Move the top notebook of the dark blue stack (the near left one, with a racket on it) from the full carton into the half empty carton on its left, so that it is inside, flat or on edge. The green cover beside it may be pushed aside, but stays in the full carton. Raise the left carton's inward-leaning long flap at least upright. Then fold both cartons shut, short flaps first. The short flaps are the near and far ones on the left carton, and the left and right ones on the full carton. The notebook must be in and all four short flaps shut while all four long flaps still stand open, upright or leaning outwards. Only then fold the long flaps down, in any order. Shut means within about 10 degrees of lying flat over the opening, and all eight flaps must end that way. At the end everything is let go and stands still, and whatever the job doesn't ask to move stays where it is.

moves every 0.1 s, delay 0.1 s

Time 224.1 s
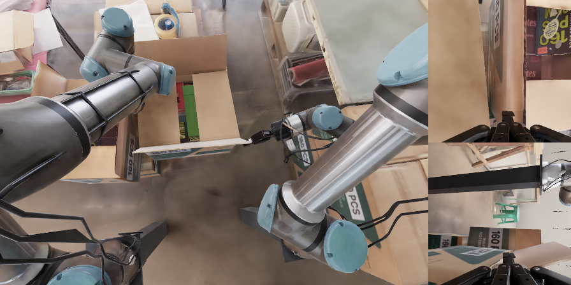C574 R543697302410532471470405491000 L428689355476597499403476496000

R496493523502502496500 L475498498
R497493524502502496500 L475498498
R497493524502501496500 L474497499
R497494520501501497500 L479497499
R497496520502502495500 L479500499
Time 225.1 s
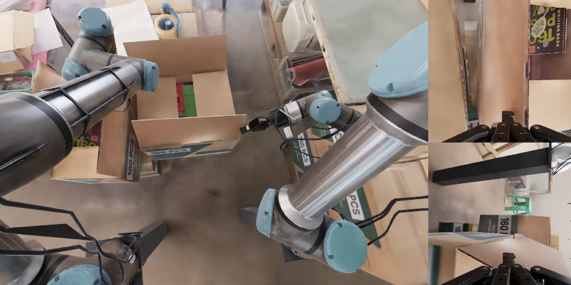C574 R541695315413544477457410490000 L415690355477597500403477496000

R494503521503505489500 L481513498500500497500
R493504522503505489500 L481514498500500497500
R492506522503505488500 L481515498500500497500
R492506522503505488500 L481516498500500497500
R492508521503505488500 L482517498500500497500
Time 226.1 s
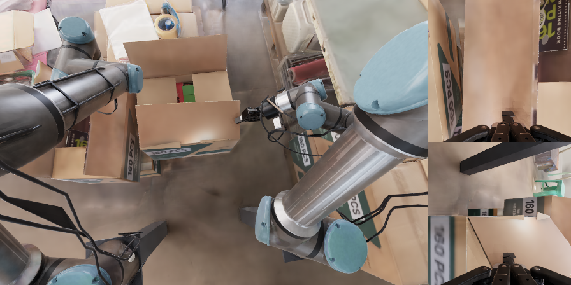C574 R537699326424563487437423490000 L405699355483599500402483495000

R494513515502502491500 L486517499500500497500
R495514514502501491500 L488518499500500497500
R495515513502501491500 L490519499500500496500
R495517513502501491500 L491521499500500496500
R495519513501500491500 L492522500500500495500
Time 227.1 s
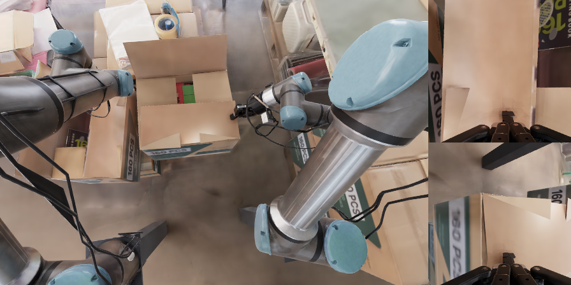C574 R534710334437577490423437489000 L398712354492600499400492495000

R494492521501500493500 L484496496500500496500
R492477536501500490500 L471481493500500494500
R489463550501500487500 L459469490501500492500
R486453560501499484500 L450459489501500491500
R485448565501499483500 L446455488501500490500
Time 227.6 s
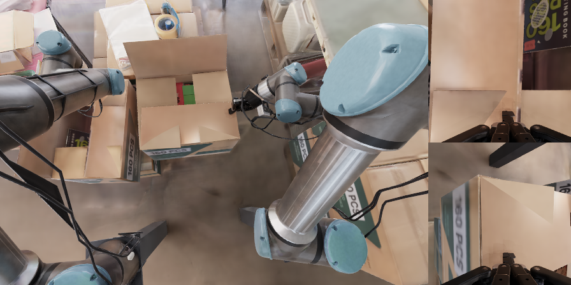C574 R532706343445583491418444489000 L391709352497600499400497496000

R484446567501499483500 L444453487501500490500
R484444568502499482500 L443452487501500489500
R484443569502500482500 L442452487501500489500
R487456552502500487500 L456463490501500492500
R487456552501500487500 L456462490501500492500
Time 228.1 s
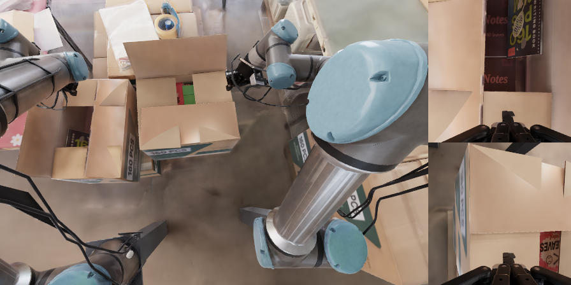C574 R528691363461592491409460487000 L374695349508600500400508495000

R487455553501500486500 L455462489501500492500
R486452558501499485500 L450458488501500491500
R485449563501499483500 L446455487501500490500
R484447566501499483500 L444453487501500490500
R484446567501500483500 L443452486501501490500
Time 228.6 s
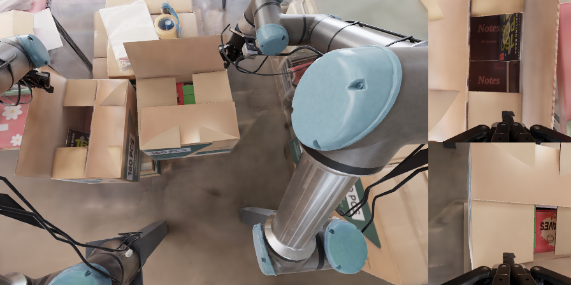C574 R524677380476597492404475486000 L360684345518598500402518495000

R487458551501500487500 L456462489500501492500
R491471534500500491500 L470474492500501495500
R495483519500500495500 L483485495500500497500
R497491509 L492493497
R498496504 L496497499
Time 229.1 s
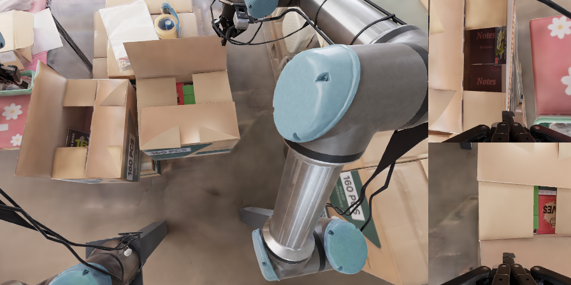C574 R521667392486599492402485486000 L350675343524597501403524496000

R499498502 L498499499
hold
hold
hold
hold
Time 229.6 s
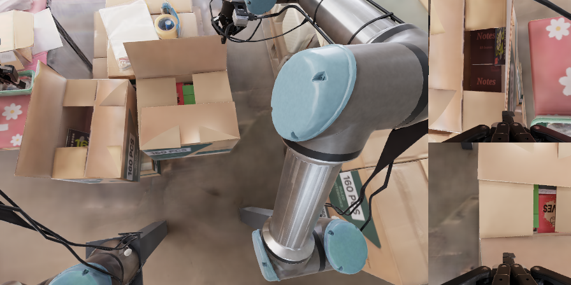C574 R521667393487599492402486486000 L349674343524597501403524496000

hold
R499501505500500498500 L497503500
R497501511500500497500 L494505500
R496500517501500495500 L491507500
R495500520501500494500 L488508500
R495500522501500494500 L487508500
R495500523500500494500 L486509500
R495500524500500494500 L486509500
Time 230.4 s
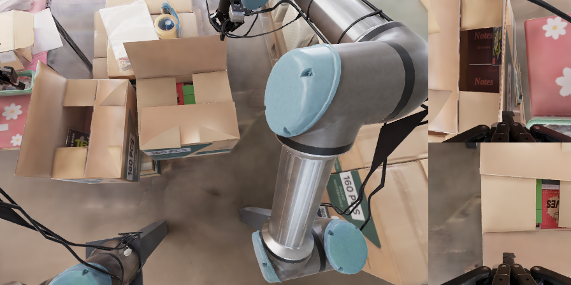C574 R520667399492599493401491486000 L346677343524597501403524496000

R495500524500499494500 L486509500
R496500520500499495500 L489507500
R496501520500499496500 L492509500
R496503520500500496500 L495510500
R496505521500500497500 L496512501
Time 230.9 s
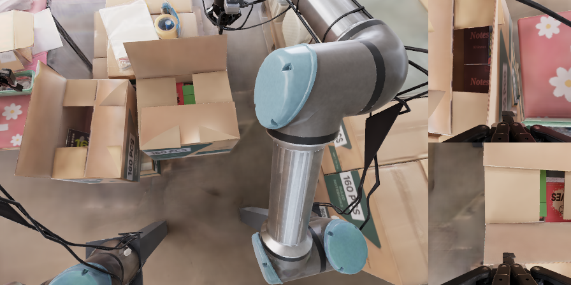C574 R519667405497600493401496486000 L343679343524597501403524496000

R496506522 L497514501
R496507523500500497500 L498515500
R496507523 L499515500
R496506521 L499514499
R497510517 L502513499
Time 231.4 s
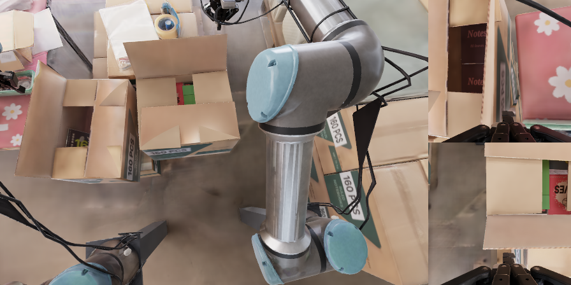C574 R517669412500600493401499486000 L342684343524597501403524496000

R498514514 L505513500
R498518511 L507513500
R499518509 L508512500
R500519504 L511508500
R500519499 L514504500
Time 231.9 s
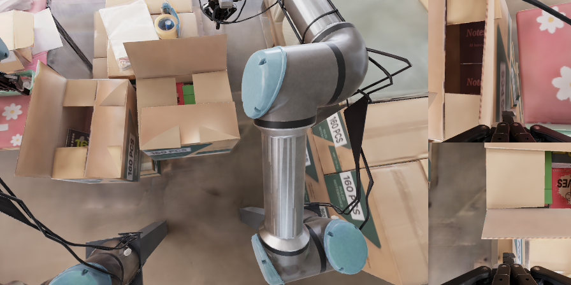C574 R517673415501600493401500486000 L343687343524597501403524496000

R501520495 L516501501
R502515488 L517498501
R503509484 L517495502
R503501480 L517495501
R503497478 L517494501
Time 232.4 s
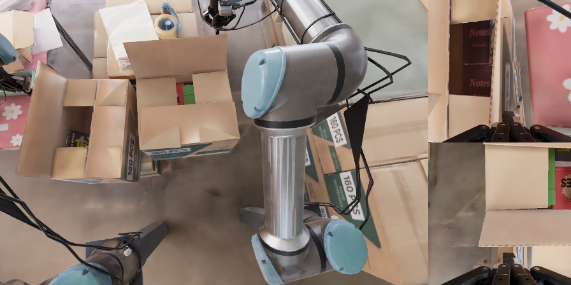C574 R517678413501600492401500486000 L348688343524597501403524496000

R504495477 L517494501
R504494477 L517494501
R504494476 L517495501
R504494476 L517495502
R503495480 L514495501
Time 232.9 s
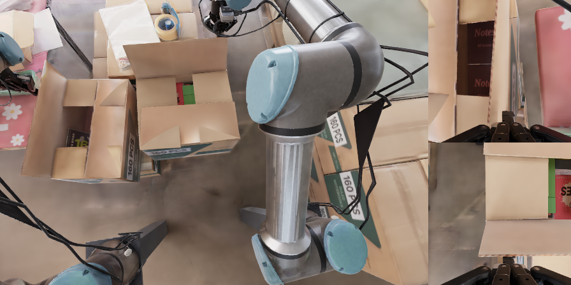C574 R518678406501600492401500486000 L353687343524597501403524496000

R503495480 L513497501
R503496480 L514498501
R503496479 L514499501
R504497477 L515500501
R504497477 L516500502
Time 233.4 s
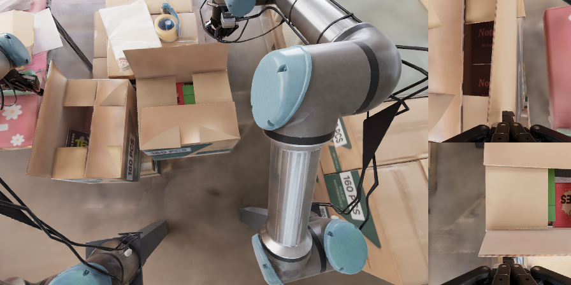C574 R519677399501600492401500486000 L357687343524597501403524496000

R504497476 L516501502
R504497476 L516501502
R504497476 L517501501
R503497480 L514500501
R503500481 L513502501500500502500
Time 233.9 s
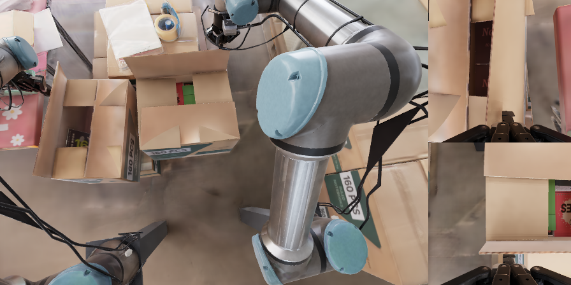C574 R520677393501600492401500486000 L362688343524597501403524496000

R503504481 L512504501
R503507481 L512506501
R503509480 L512508501500500502500
R503510480501500500500 L513508501
R503508482 L511507501500500502500
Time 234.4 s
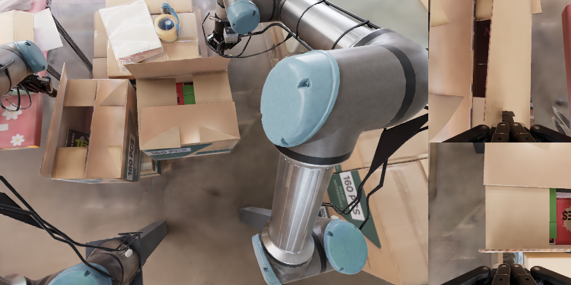C574 R521679386501600493401500486000 L366690343522597500403522496000

R503510483 L511508501
R503511484 L511508501500500502500
R503513484502500500500 L512509501
R503514484 L512510501500500503500
R503515483 L512511501
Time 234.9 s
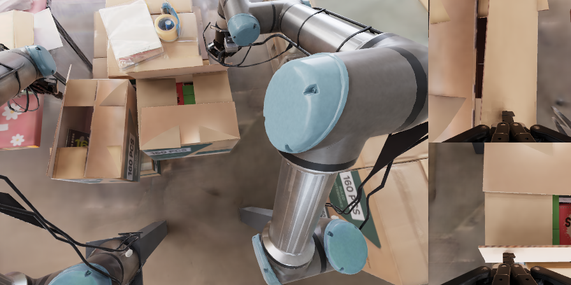C574 R522682381501600493401500486000 L369693344521598500402521496000

R503516483 L512511500
R503516483 L512511500500500502500
R503516483 L513512500
R502512487 L510509500
R502512488501500500500 L509510500500500502500
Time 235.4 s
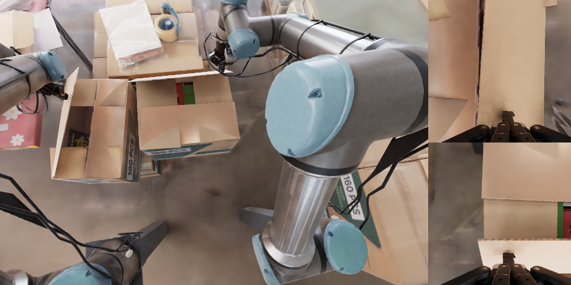C574 R523688376501600494401500486000 L372696344519598501402519496000

R502513489 L508511500
R502515489502500500500 L508512500500500503500
R503517488 L509513500
R503518488 L509514500500500503500
R503519488 L509514500
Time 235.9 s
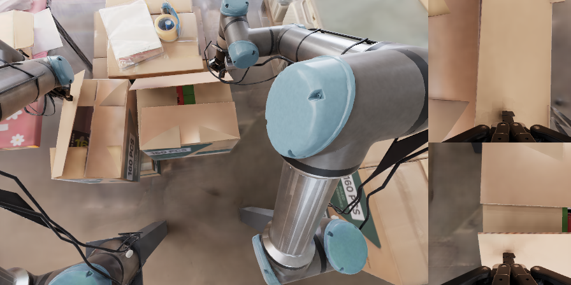C574 R524692373501600495401500486000 L375699344517599501401517496000

R503519487502500500500 L509514500500500503500
R502520487 L509514500
R502517489 L507511500
R501518492 L506512500500500503500
R501519495 L505513500
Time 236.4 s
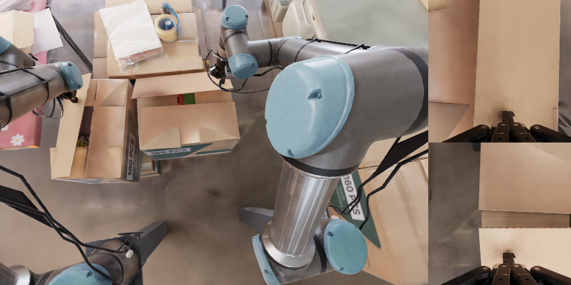C574 R524698369500600497401500486000 L377703344514599501401514496000

R501521496501500500500 L504514500499500503500
R501523497 L504515500499500503500
R501524497502500500500 L504516500499500503500
R501525497 L504516500500500503500
R501525497 L504516500500500503500
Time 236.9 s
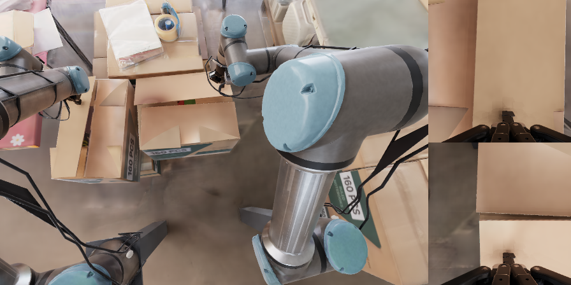C574 R525705368500600498401500486000 L378708344511599500401511496000

R501525497 L504516500500500503500
R501521498 L503514500
R501518498501500500500 L503512500500500503500
R501515499 L503510500
R501511499 L502507500
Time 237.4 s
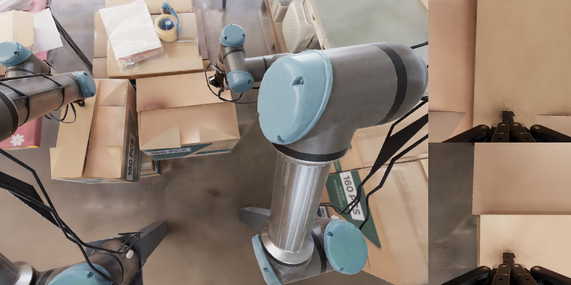C574 R525711367500600499401500486000 L379712344508600500400508496000

R500507500 L502504500
R504483496503500501540 L500481495502500505540
R508460492505500501540 L499458491504500508540
R516438486509500502540 L498435483508499508540
R523423481512500502540 L497420477511499507540
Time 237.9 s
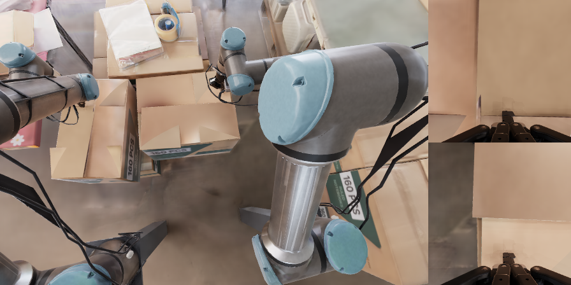C574 R526707366500600502401500486010 L379708343503600502400503496006

R529416477514500502540 L497413472514499504540
R524434481511500502540 L497432477511500503540
R526433479512500502540 L497430475512500501540
R527431478512500502540 L497428473513500501540
R529424475514500502540 L497421471514500501540
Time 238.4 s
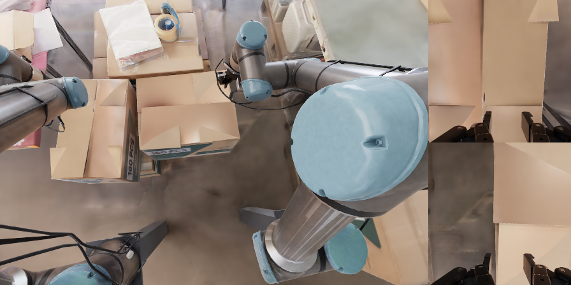C574 R533688360498599513401500486052 L379687336499599513400500496047

R524439480511500501529 L497436476511500501535
R517457486508500501514 L498455483508500500521
R510475492505500501507 L499473490505500500510
R505487496 L499486495503500500506
R502493499 L499492498
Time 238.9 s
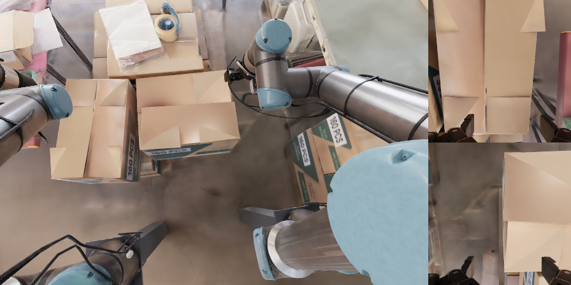C574 R539671355496597523401500485087 L378670330499597523400500496087

R501496500 L500495499
R501498500 L500497500
hold
hold
hold
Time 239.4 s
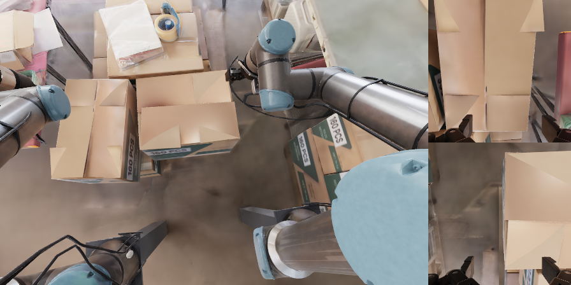C574 R540670354496597524401499485087 L378669329499597525400500496087

hold
hold
hold
hold
hold
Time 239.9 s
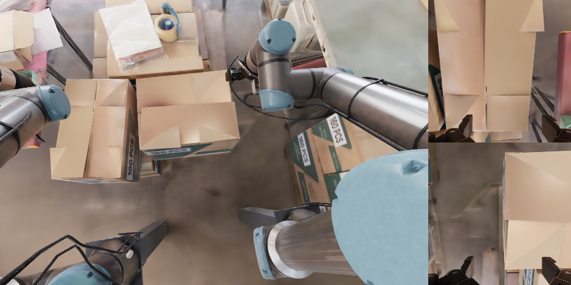C574 R540670354496597524401499485087 L378669329499597525400500496087

hold
hold
hold
hold
hold
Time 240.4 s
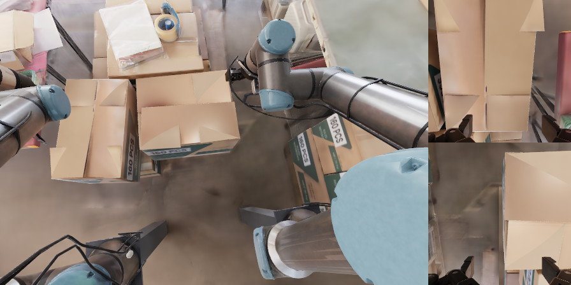C574 R540670354496597524401499485087 L378669330499597524400500496087

hold
hold
hold
hold
hold
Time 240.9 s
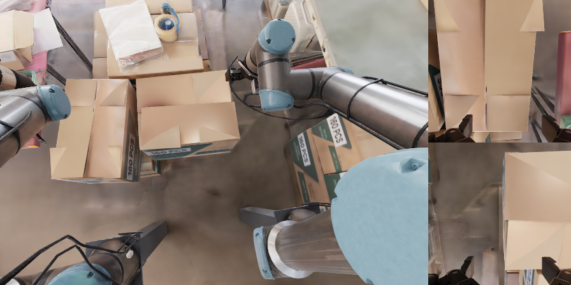C574 R539670355496597524401499485087 L378669330499597524400500496087

done
